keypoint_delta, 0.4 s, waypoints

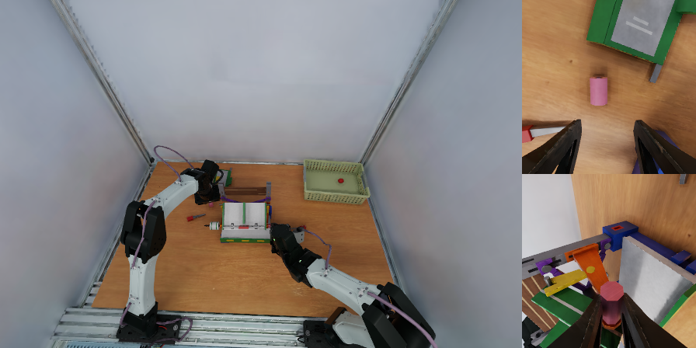R 49 767 368, -25 53 81, 0 83 -55, 16. L -223 829 524, -1 97 24, 98 -4 22, 47. Camera 895, 0 77 63, 100 0 0

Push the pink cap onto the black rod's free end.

R500500500500513491500487509 L496514506485501501494495501
